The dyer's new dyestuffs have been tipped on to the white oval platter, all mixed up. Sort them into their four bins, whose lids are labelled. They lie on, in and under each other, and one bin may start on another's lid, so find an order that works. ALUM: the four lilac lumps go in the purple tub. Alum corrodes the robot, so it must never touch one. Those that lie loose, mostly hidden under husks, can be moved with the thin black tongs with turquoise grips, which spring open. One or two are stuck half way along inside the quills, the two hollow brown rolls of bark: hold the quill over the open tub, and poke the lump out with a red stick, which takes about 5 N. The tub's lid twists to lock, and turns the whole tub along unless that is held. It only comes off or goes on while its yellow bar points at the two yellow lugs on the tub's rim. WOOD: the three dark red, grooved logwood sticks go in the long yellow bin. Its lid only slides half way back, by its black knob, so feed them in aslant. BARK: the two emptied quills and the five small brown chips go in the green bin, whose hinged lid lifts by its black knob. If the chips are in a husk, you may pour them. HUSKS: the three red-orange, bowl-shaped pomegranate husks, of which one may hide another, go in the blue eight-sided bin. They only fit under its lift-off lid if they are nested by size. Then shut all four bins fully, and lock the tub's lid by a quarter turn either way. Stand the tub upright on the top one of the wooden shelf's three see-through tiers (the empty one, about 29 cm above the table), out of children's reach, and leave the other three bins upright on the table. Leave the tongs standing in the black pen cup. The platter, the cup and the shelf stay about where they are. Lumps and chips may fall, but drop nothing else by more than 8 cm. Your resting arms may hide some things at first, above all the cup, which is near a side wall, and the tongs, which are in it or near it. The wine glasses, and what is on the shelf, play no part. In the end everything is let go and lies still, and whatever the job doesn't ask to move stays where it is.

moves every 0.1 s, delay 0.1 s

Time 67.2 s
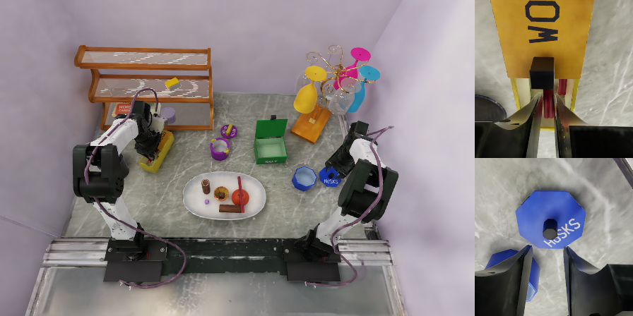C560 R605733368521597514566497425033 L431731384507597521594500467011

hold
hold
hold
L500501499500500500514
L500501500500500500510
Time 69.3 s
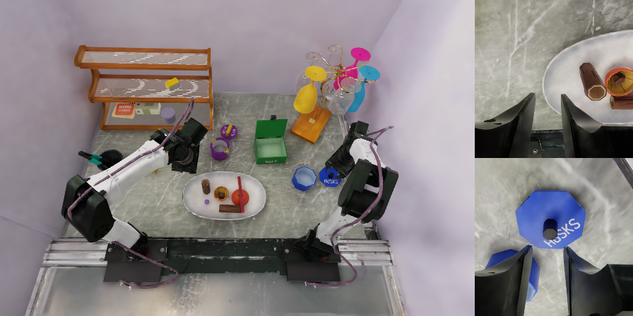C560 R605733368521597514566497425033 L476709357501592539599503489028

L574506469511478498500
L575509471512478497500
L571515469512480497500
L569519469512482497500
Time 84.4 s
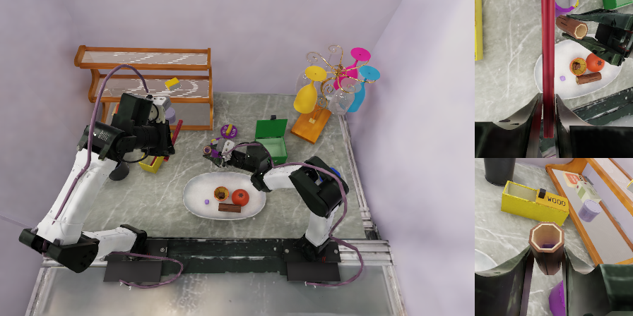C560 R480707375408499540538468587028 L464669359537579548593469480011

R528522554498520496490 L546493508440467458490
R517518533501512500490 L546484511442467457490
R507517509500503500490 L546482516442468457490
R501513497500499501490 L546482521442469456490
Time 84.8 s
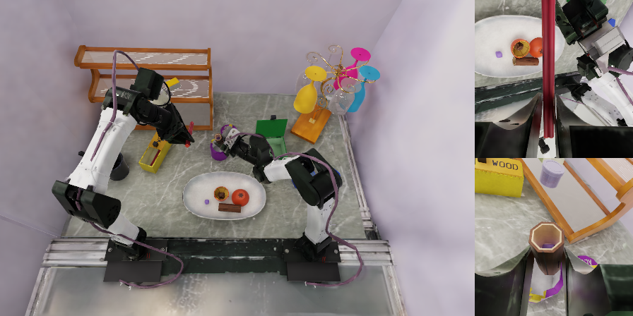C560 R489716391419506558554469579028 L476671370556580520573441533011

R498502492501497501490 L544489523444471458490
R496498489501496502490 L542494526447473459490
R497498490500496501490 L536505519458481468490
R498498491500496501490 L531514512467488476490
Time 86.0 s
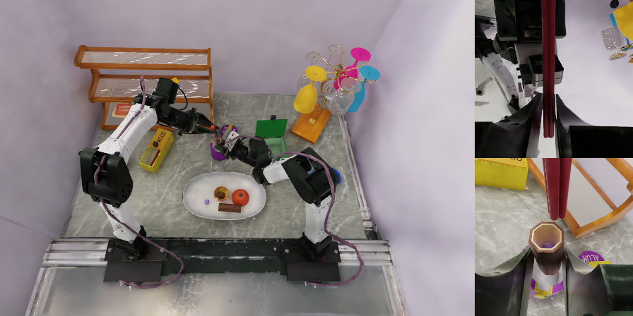C560 R489719390418507556552470580028 L492681382585553501523461589011

R499492498 L499507491496502499490
R500493499 L499507491496502499490
R500494500 L499506492496502499490
R500495501 L499502494498502499490
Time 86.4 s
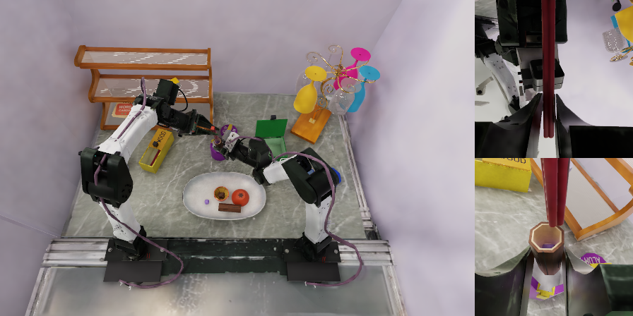C560 R488718389417506555551470580028 L492683381584554500524462589011

R500497501 L499499495
L499499496
L499499497
hold
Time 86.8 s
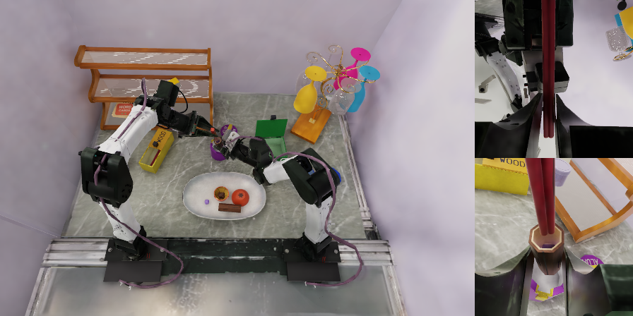C560 R488717389417505555551469580028 L492683380585553498525463589011

hold
hold
hold
hold
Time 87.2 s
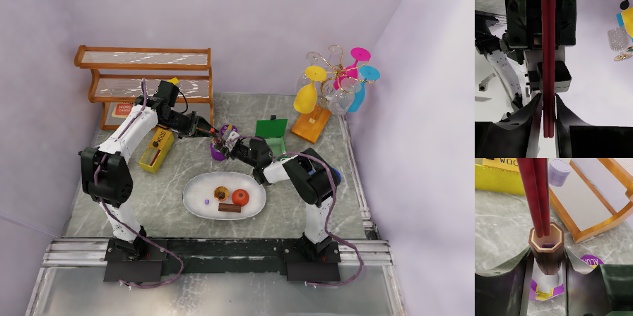C560 R488717389417505555551470580028 L492683379585553497525463590011

L500501502
L500502502501500500490
L501506503502501500490
L502509505503502500490
L502511506503502500490
L503512507502502500490
L502510507
L502507505500501500490
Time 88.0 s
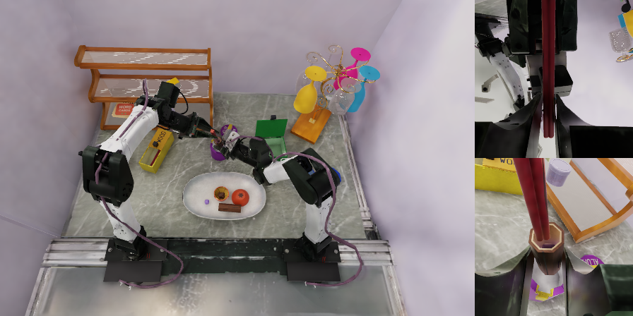C560 R488717389417505555551470580028 L492686380585553496527463589011

L502504505
L502502504
L502502504
L502501504
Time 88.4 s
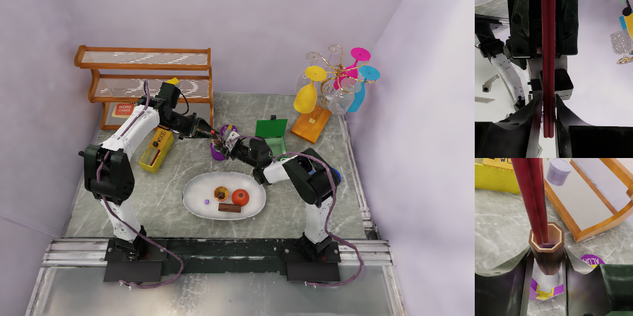C560 R488718389417505555551470580028 L493687380585553496527463589011

L501501504
L501500504
L501498503
L501496502
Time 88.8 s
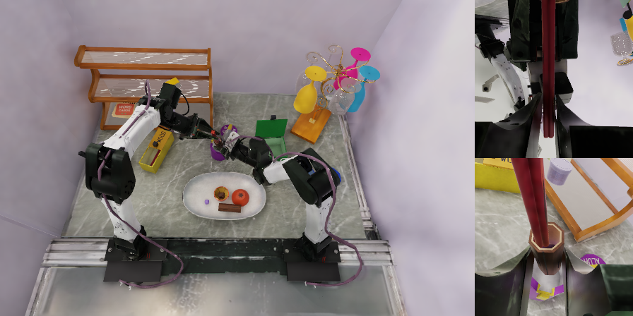C560 R488718389417506555551470580028 L493688380585553495528464589011

L501496502
L500497501
L500498501
hold
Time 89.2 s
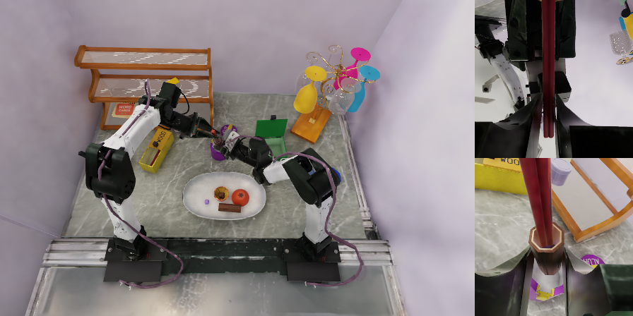C560 R488718389417505555551470580028 L493687381585553496528463589011

hold
L501502503501499500490
L502506505502499499490
L502513508501498498490
L502521509498498498490
L502528510497497498490
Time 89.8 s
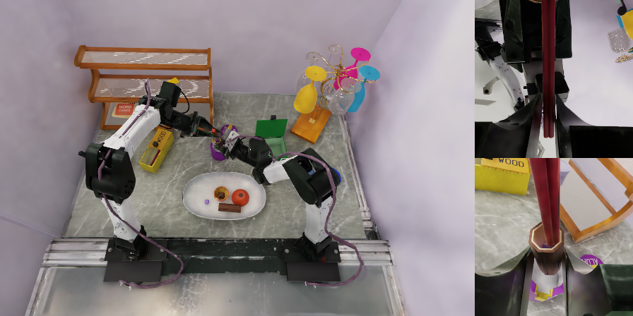C560 R488717390417505556552470580028 L493687382585552497527460588011

L502530511496497498490
L501529510496497498490
L501527509496497498490
L501529509496497498490
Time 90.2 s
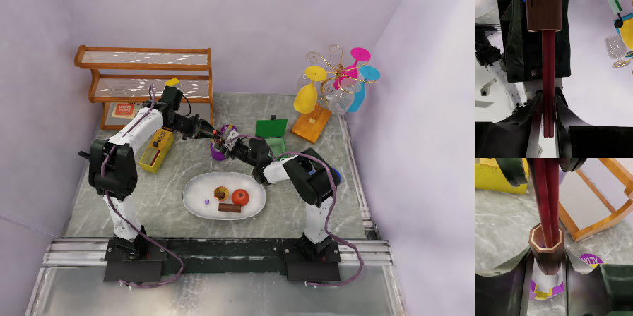C560 R488717390418506556552470580028 L494693385586550498525461589011

R499500498 L501533509496497499490
R499500498 L501533508496498500490
R499501498 L500529506495498500490
L500519502497499501490
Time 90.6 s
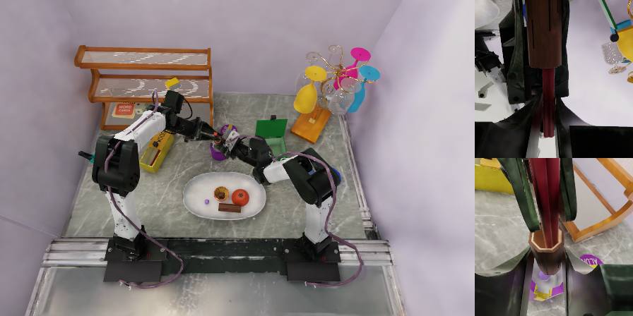C560 R488717390417505556552470580028 L495700388587549498523461589011

L499510498
R500502499 L499507497
R500502499 L499506496
R500502499 L499506496
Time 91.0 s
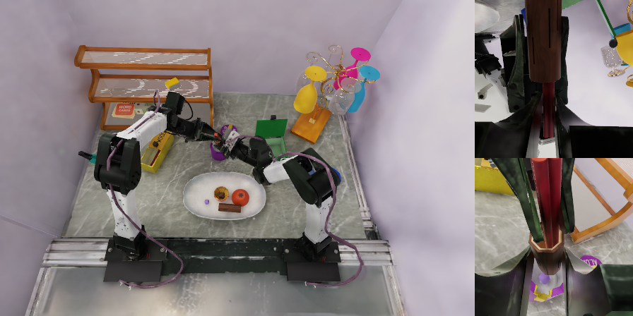C560 R488717390417505556552470580028 L495702388587549498523462589011

R500502499 L499506497
R500502499 L499506497
R500502499 L499506496
R500502499 L499506497
R500502499 L499505497
L499503497
L500502498
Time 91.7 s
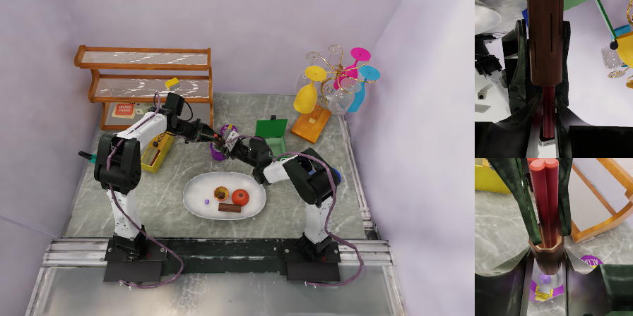C560 R488717389417505555552470580028 L494704388587549498523462590011

L500501498
hold
hold
hold
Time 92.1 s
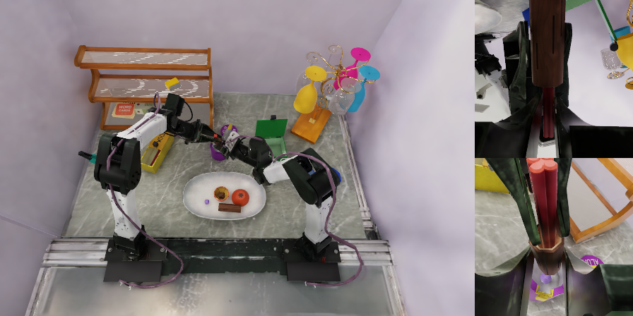C560 R488717389417505555551470580028 L494704388587549498523463590011

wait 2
L499493494498500502490
L498487490497500502490
L496473485497500502490
L495458483498499502490
R502501502 L495446480
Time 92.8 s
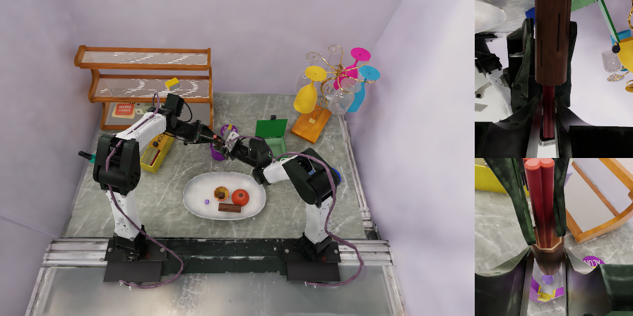C560 R487717388416505554550470581028 L493703386586551497523467591011

R503501504 L496441479
R504503504 L496442478
R503506502499502498490 L497446478500501500490
R504501501497501495490 L491450472502503499490
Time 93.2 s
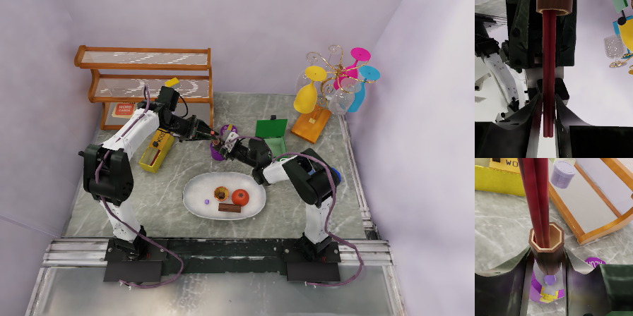C560 R487717388416505553550471582028 L492688380586551497523467592011

R505497499494501492490 L485452465504505498490
R522496491492499481490 L481463460503505498490
R538494485491497473490 L480470459503504497490
R558495477489496464490 L486481474503503497490
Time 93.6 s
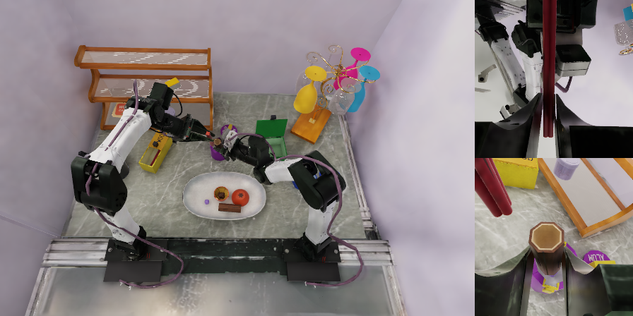C560 R490716386417515553548471583028 L489677370585552495525468591011

R571503471487496458490 L493491486503502497490
R579515468483497450490 L500496500503502498490
R586524468481499444490 L504499506503501498490
R590534474478499436490 L504497506504501498490
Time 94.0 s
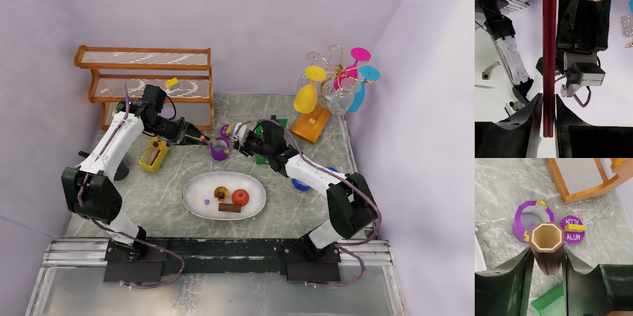C560 R509706383426541554538460583028 L486674365585552495525467591011

R596537478476498431490 L503498506504501498490
R592538489475497427490 L502498507503501498490
R587542499474496425490 L502498506503501498490
R571553512474496430490 L502498506503501498490
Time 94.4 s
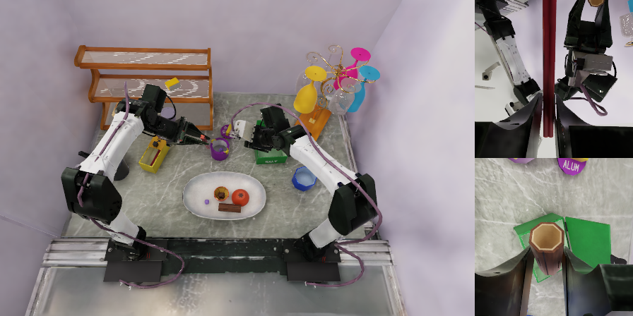C560 R534708385468583546513456589028 L486674366585552496525466591011

R559555522476496437490 L503498506503501498490
R535546520482498458490 L502498505503501498490
R517536514488500477490 L502498504
R510519501492500489490 L501497503
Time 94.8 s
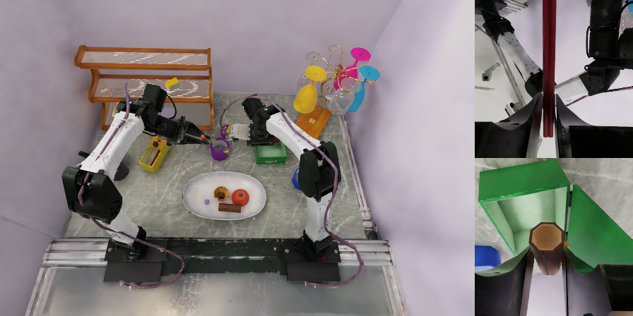C560 R545723394508595531495470595028 L486674367586552496525465590011

R506507496494499494490 L501496501
R506504495495499495490 L501496501
R507507493494499495490 L501496500
R507508492493499495490 L500498500
